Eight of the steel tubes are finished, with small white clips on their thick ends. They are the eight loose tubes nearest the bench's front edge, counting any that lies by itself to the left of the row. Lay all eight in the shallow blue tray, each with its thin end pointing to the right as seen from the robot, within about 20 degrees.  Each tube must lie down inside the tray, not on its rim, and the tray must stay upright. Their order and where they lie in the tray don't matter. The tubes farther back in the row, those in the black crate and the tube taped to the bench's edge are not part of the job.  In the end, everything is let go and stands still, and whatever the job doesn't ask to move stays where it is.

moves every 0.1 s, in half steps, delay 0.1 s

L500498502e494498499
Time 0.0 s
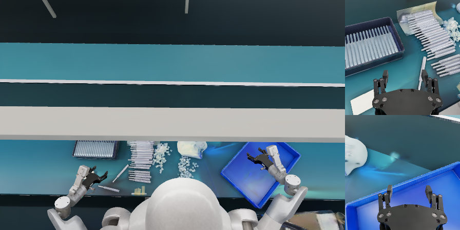C564 R618772323469558576593501537070e596759211 L402780299532560573592497462070e429751190

L497496510498500502500e478488498
L494494518493502505500e456476496
L498492524489504507500e436462498
L501496526485506509500e422448500
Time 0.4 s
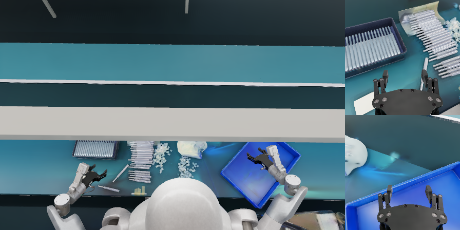C564 R618772323469558576593501537070e596759211 L401779302531563572593497462070e423748190

L509506527481508512500e411436507
L518518524475508514500e404426518
L527530513468510515500e402416530
L534544501464514518500e403412545
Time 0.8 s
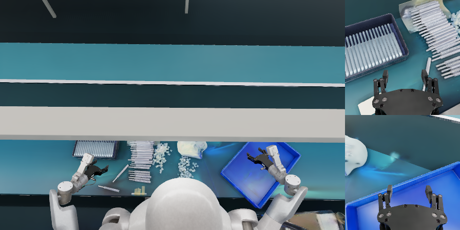C564 R618772323469558576593501537070e596759211 L402780308528575561592499460070e406735193

L538556486460516520500e412412559
L539564470458516522500e422414573
L535566453457518526500e434420580
L530566441457520526500e447430585
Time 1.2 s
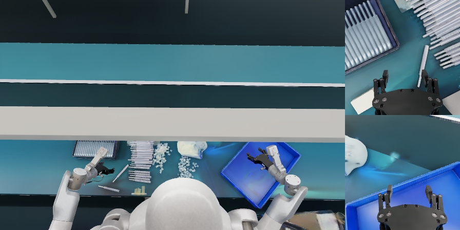C564 R618772323469558576593501537070e596759211 L409791305519592535588500453070e389718204

L525558436459522524500e459442586
L516548437464522522500e470452581
L510536445472518521500e481464568
L505526454478514516500e489476551
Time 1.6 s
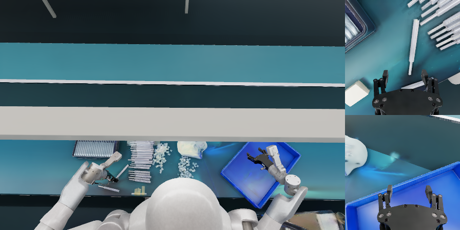C564 R618772323469558576593501537070e596759211 L412802293506600508581500442070e381707220

L505516470487510509500e495486532
L501506488494504503500e499494514
L501502494
hold
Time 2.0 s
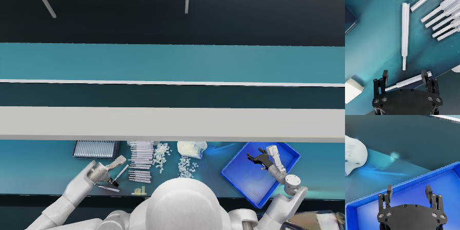C564 R618772323469558576593501537070e596759211 L413804288500600500578500438070e380705226

hold
hold
L502506502502500500460
L502514504502500500460
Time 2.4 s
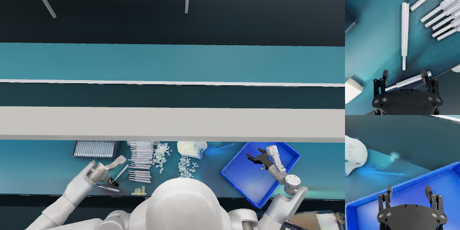C564 R618772323469558576593501537070e596759211 L413805288500600500578500438064e379704227

L502518502500502500460
L502518504498502500479
L502510502498500500491
hold
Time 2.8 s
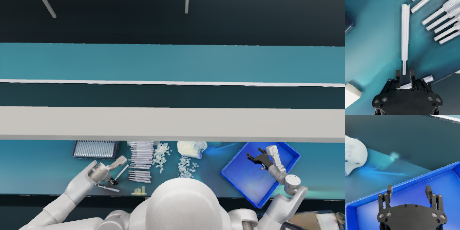C564 R618772323469558576593501537070e596759211 L413808289500600500578500437019e379704229

hold
hold
L502512502
L504522504
L502518502
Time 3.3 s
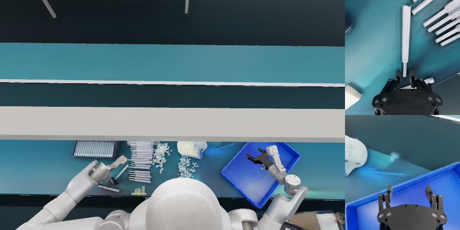C564 R618772323469558576593501537070e596759211 L414810289500600500578500437019e379703231

L500512500
L500510498500500500492
L500510498500500500492
L502506498500500500484
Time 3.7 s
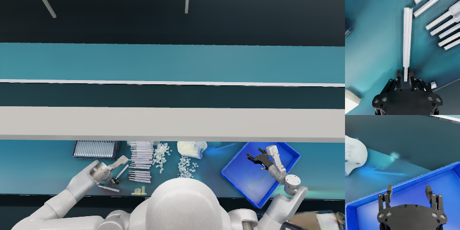C564 R618772323469558576593501537070e596759211 L414812290500600500578500437014e379702235

L500504496500500500488
L500502496500500500495
L502502496498500500495
L502496496498500500495
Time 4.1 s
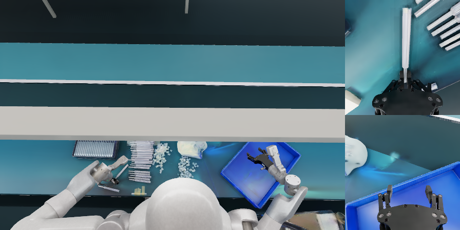C564 R618772323469558576593501537070e596759211 L414812290500600500578501437005e379702235

L500492496
L502482500
L502476504
L502472504
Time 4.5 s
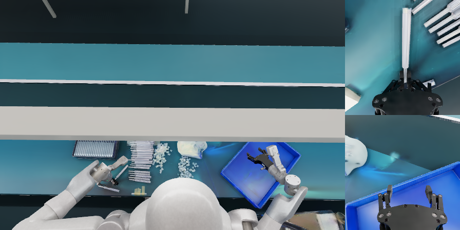C564 R618772323469558576593501537070e596759211 L413810289499600499578500437005e379702233

L502472504
L504472504
L502474504
L502474504
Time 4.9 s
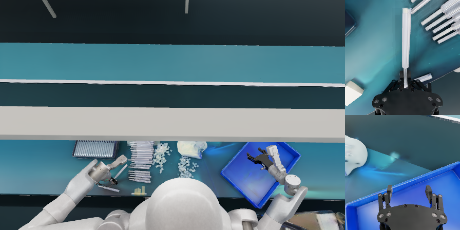C564 R618772323469558576593501537070e596759211 L414805289499600499578500437005e379704229

L502474504
L502484502
L500496498
L500500496
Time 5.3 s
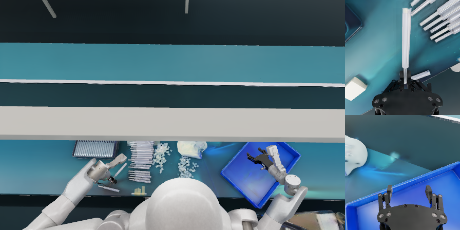C564 R618772323469558576593501537070e596759211 L414801290500600500578500437005e379704227

hold
hold
hold
R506498501500500496500e504498498
R520494498499498486500e517490494
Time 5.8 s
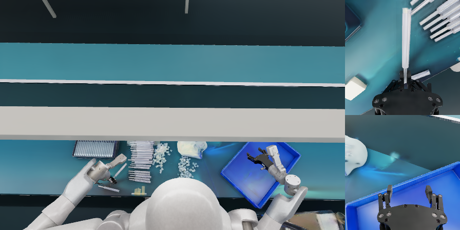C564 R618772323470558576593500537070e597759211 L414801289500600500578500437005e379704227

R540488498499496470500e533478487
R560476500498494456500e550464483
R570462503499490446500e562450482
R571446511501486434500e572436481
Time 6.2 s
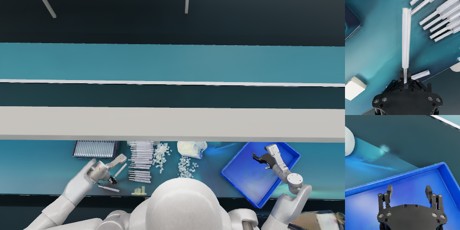C564 R627769324481563575589479540070e604754209 L414801289500600500578500437005e379704227

R562430522501478426500e580422486
R540414538504468420500e585410496
R512404556506460418500e584398508
R471404571506450418500e582388522
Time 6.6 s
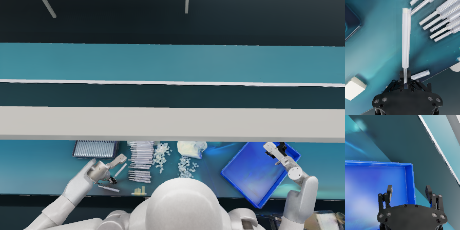C564 R638756329502565576564441550070e618741207 L414801289500600500578500437005e379704227

R426410581506438418500e574382540
R375428584506428424500e565380557
R327454577505420432500e553384574
R287486557504412440500e539390588
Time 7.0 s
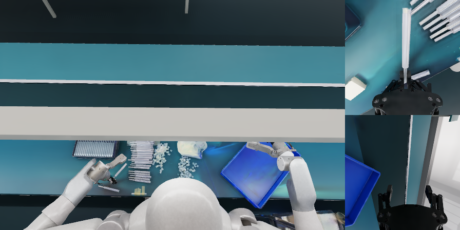C564 R625736345504557582498418557070e633718214 L414801289500600500578500437005e379704227

R260516526501408450500e524400601
R248546489494406457500e511414612
R244570450491404467500e496430618
R257580415488406477500e484444617
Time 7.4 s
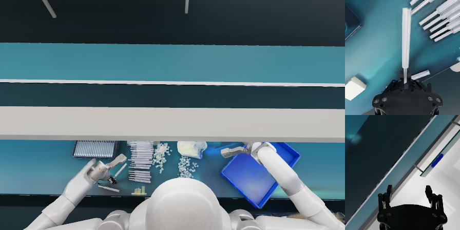C564 R572738350468560573433431527070e638696236 L414801289500600500578500437005e379704227

R286578386488412481500e477458610
R312574367485418486500e469474603
R345568358483426492500e466484593
R379556363484436494500e466492579
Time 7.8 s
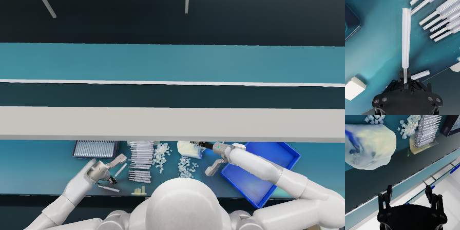C564 R530753327441571539421441486070e634688257 L414801289500600500578500437005e379704227

R413542383486450497500e470498561
R441526410490464499500e477500544
R467514444494480499500e485502525
R486506477496492500500e495502512
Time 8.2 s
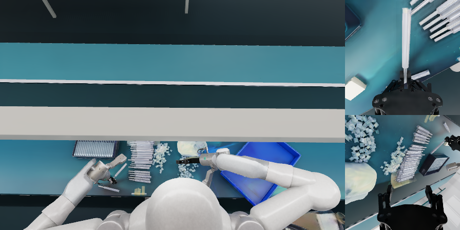C564 R514760307434574513427441467070e628687269 L414801289500600500578500437005e379704227

R495502493
hold
hold
hold
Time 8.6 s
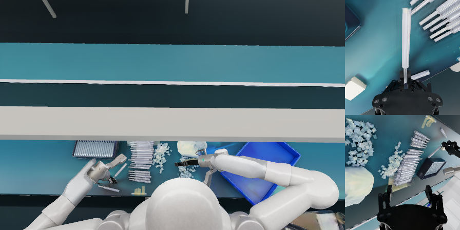C564 R513761305434574510428440466070e628688270 L414801289500600500578500437005e379704227

L499498508504504500495e500500502
L499496530510510503495e499496510
L500490558519520508495e498494522
L503480591531530513495e497490534
L517468614537540514495e498486542
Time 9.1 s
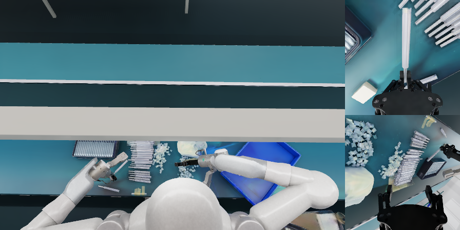C564 R513761305434574510428440466070e628688270 L413800298496599511571510430005e379703230

L537456628543552514495e499484550
L563442637547560515495e501482554
L591432630549568513495e504482561
L623422621551576513495e506480565
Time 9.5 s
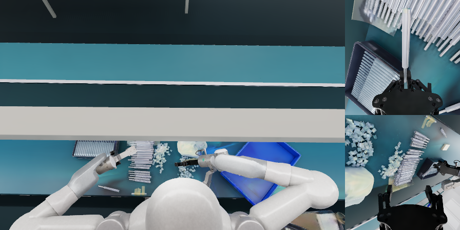C564 R513761305434574510428440466070e628688270 L420791322495592539544537418005e379701238

L650412604551580511495e511478569
L675410576549586511495e515480572
L689418537545588511495e519482570
L695428502541588510495e521482568
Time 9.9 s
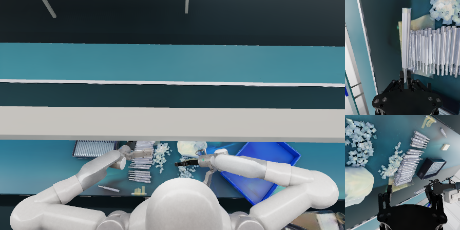C564 R513761305434574510428440466070e628688270 L454771344525569568486572432005e381696253

L688440469537588512495e525484567
L673452443531584511495e526486561
L652466427527576511495e526488557
L629478419525568511495e527490551
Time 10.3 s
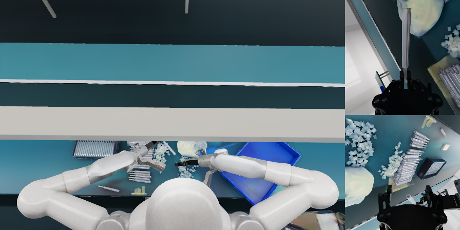C564 R513761305434574510428440466070e628688270 L487760339557557560452582468005e385693264

L603488418519560510495e524492543
L576494427515550508495e521492532
L552496445512536505495e516494524
L528500465506520505495e511496515
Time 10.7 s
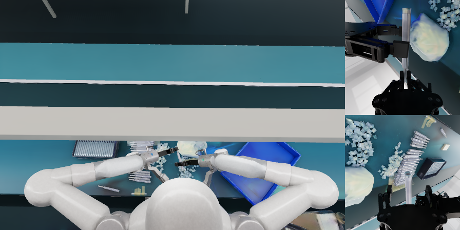C564 R513761305434574510428440466070e628688270 L510757322576554538440580508005e390692273

L512500485504508502495e505498507
L504500496
hold
hold
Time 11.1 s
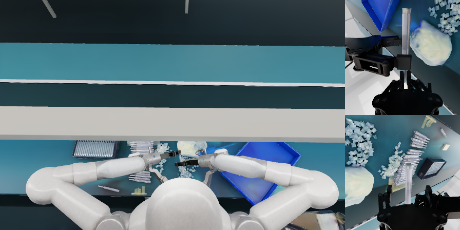C564 R513761305434574510428440466070e628688270 L512757319577554534439578513005e391691274

hold
R500504500500500500461
R498506500500500500461
R498506502502500500472
R498504502502500500460
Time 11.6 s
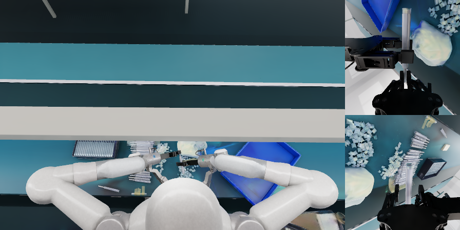C564 R513761304434574510428440466041e627688271 L512757319577554534439578513005e391691274

R500502500500500502467
R500500500500500502480
R500500500500500500489
R500500500500500500489
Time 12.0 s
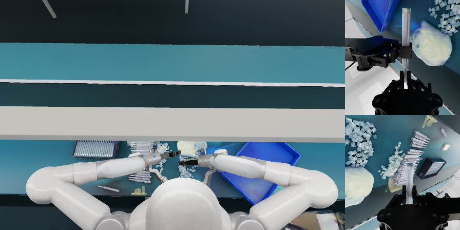C564 R513762305434574511428440465012e627688271 L512757319577554534439578513005e391691274

R500500500500500500489
L500500500500500500514
L500500500500500500513
L500500500500500500511
hold
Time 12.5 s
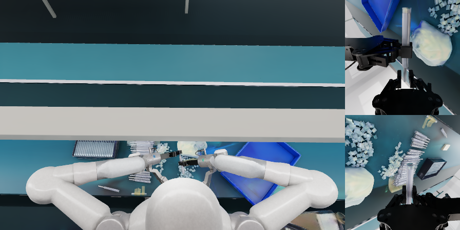C564 R513762305434574510428440465012e627688271 L512757319577554534439578513016e391691274

hold
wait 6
R515504516500508498490e505502492
R554514558499528494490e517506474
R618528608497556486490e529514447
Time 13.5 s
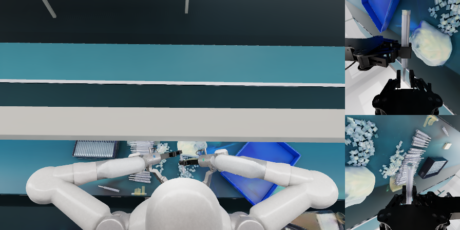C564 R515763307435575513426441469012e628689269 L512757319577554534439578513017e391691274

R688540633494582481490e540520420
R753554620484600478490e543528396
R806566575474612475490e538534379
R827576505466616478490e527536368
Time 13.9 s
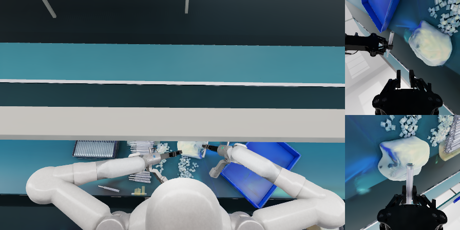C564 R557772331464585538415453523012e635693252 L512757319577554534439578513017e391691274

R815584427457616486490e516538363
R775586363450610493490e501538369
R715578325448598499490e490536382
R646560328455582506490e484534400
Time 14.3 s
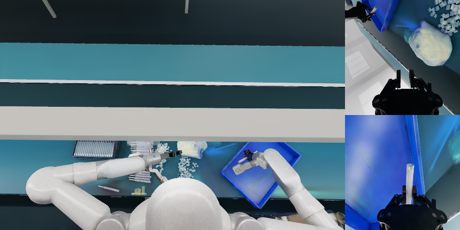C564 R612786318498597526451477584012e638699229 L512757319577554534439578513017e391691274

R588540360467562509490e482524424
R545524408479538506490e487514452
R516510461492514503490e494506479
R501502488
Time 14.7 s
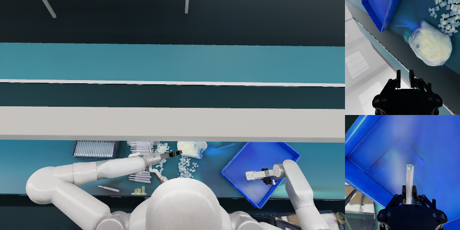C564 R633796290500600500494500600012e635704214 L512757319577554534439578513017e391691274

R500500496
hold
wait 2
L489504509498496502500e497502494
L455518532495486508500e486504478
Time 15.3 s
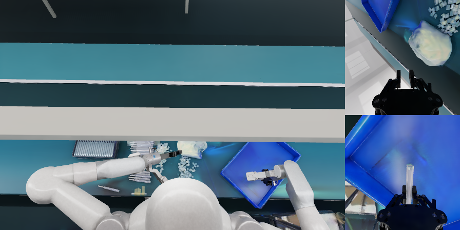C564 R633796289500600500495500600012e635705213 L512757319577554534439578513017e391691274

L406536557492472515500e472510457
L354554574486456521500e462516434
L310566573479446526500e458522415
L271576555475438528500e460526399
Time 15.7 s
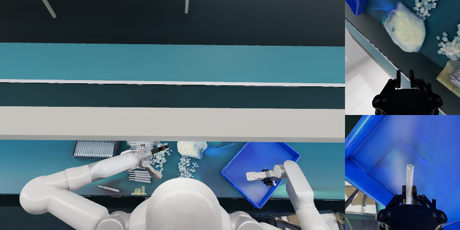C564 R633796288500600500495500600012e635705213 L490766330560566545429570492017e386694264

L247580521469434527500e465530386
L233586475461430526500e474532375
L238584431456430522500e485534372
L258582387452432515500e497534371
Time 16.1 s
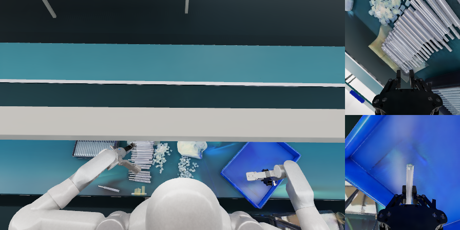C564 R633796289500600500495500600012e635705213 L445781333526584547429550450017e379699245

L288578352451436511500e509532374
L333562340455442506500e518532385
L375548343460450502500e524528400
L412540352464460498500e526524418
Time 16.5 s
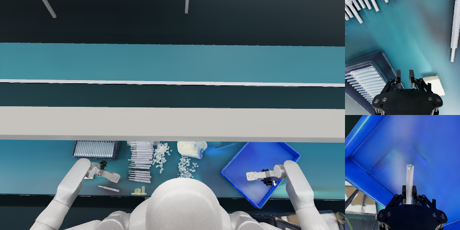C564 R633796289500600500495500600012e635705213 L398798301500599516461515409017e381705219

L445526386474470497500e522516438
L473514431486482497500e516510463
L491506471494492497500e508504485
L497502492
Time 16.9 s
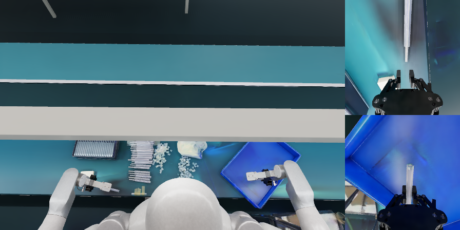C564 R633796289500600500495500600012e635705213 L388802282500600500478500402018e385708208

hold
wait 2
R500512500 L506506499
R500524500 L510512497
R498532498 L512514497
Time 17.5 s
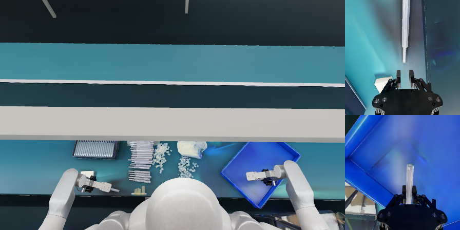C564 R633797289500600500495500600012e635705214 L388803281500600500480500402018e385709207

R498532496 L512514497
R498532496 L514514497
R500532496 L514514497
R500532496 L515518495500504500500e502512500
